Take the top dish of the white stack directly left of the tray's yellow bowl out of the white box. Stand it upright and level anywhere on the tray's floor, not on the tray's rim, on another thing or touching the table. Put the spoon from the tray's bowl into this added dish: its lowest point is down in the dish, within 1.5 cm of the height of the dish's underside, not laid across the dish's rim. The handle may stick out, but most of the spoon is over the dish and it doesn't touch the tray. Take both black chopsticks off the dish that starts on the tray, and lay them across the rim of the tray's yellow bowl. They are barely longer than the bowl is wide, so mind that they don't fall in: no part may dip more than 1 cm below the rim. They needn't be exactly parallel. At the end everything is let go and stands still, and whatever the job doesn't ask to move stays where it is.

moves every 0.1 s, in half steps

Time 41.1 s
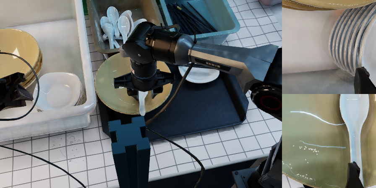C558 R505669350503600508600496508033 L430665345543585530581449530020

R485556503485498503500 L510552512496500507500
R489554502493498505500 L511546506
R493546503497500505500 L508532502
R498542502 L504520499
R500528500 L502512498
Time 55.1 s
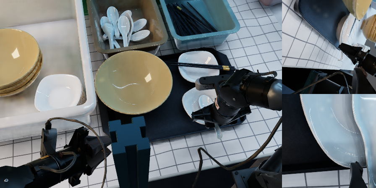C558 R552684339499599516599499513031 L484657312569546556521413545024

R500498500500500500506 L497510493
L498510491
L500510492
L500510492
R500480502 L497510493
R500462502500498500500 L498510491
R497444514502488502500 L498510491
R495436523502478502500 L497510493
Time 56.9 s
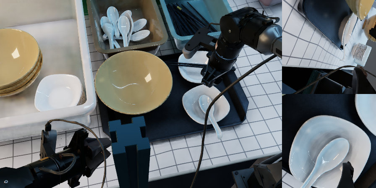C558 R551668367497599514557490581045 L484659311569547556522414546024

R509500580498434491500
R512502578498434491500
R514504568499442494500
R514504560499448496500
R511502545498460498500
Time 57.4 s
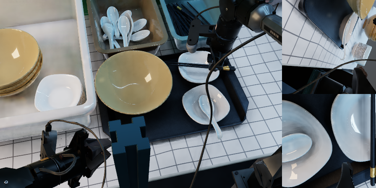C558 R554669381499599511519489598045 L484659311569547555522414546024

R508502537498470500500
R504500521498484502500
R499498512500492502500
R497496505
R497494503
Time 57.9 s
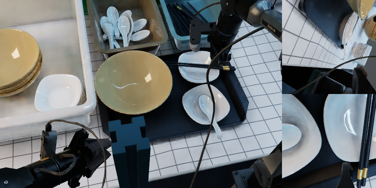C558 R555670384499599510509490599045 L484659311569547555522414546024

R497494503
R497494503
R497494503
R497494503
R497496503
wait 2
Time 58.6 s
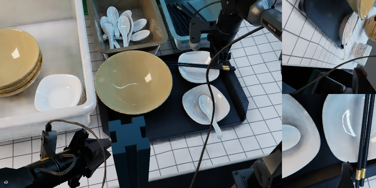C558 R554669384498599510509490599045 L484659311569547555522414546024

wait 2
R492514509494500499500
R482530517490500498500
R473552523484502497490
R466566523483502494490
R472572516487502495494
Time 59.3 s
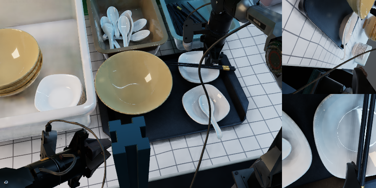C558 R551678388500600502509498600036 L484659311569547555522414546024

R480570508493502496500
R489556504
R493548503
R496532499
R497520497
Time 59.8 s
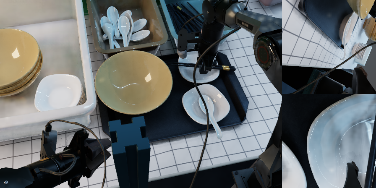C558 R550687389501600499510501599036 L484659311569547555522414546024

R497510497
R497506497
R497506497
R497506497
R497506495
R497506497
R497506497
R497506497
R497506497
R497506497
R497506497
R498506498
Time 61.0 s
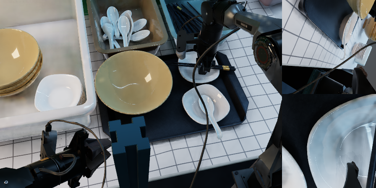C558 R549688389501600499510501599036 L484659311569547555522414546024

R500504498
hold
hold
hold
R502500500500498500495
R502500500500498500495
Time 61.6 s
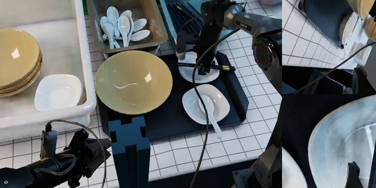C558 R549688389501600499510501599033 L484659311569547555522414546024

R502500500500498500492
R502500500500500500492
R502500500500500500492
R502498500500500500492
R502498500500500500492
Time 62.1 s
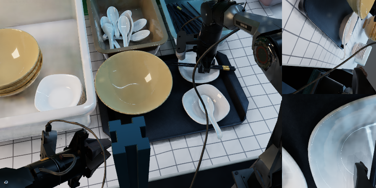C558 R549688389501600499510501599019 L484659311569547555522414546024

R500500500500498500492
R500500500500498500493
R500500500500498500494
R502500500500500500495
R502498500500500500495
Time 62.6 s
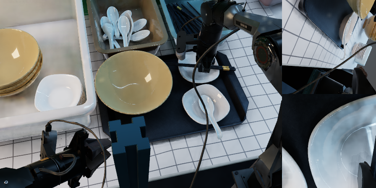C558 R549688389501600499510501599012 L484659311569547555522414546024

R500500500500500500495
R500500500500498500506
hold
hold
hold
R502478500
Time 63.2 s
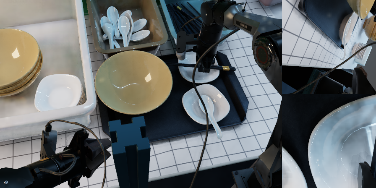C558 R549688389501600499510501600012 L484659311569547555522414546024

R502458500
R504426501
R504396501
R490388492509482504500
R476392480515466505500
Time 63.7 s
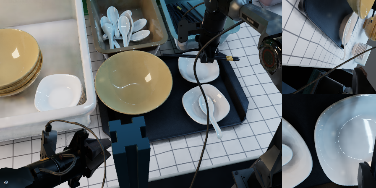C558 R549675388500600501505499600012 L484659311569547555522414546024

R438418464515448505500
R406438451513440505500
R385460434508436502500
R379474425504438501500
R385484418500442498500
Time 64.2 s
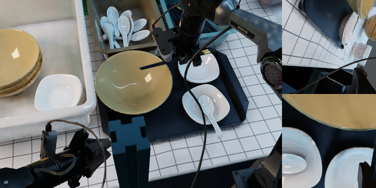C558 R528667377495600507464492593012 L484659311569547555522414546024

R395486416500446498500
R412492426500454498500
R422496434498462498500
R437510450497472495500
R447522462495480493500
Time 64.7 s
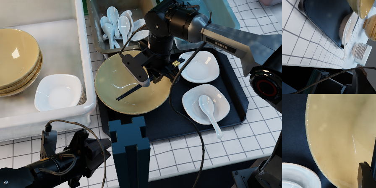C558 R510668363495600504438494579012 L484659311569547555522414546024

R464528476493488492500
R475526484495494493500
R487522493495498495500
R493520496
R496510501
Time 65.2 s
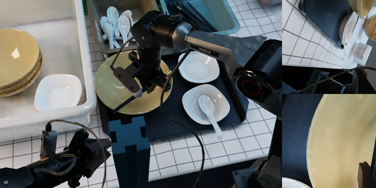C558 R507674360500600500434500576012 L484659311569547555522414546024

R496502501
hold
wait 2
R498500500498502498514
R498500500498502498510
R498498500500502500515
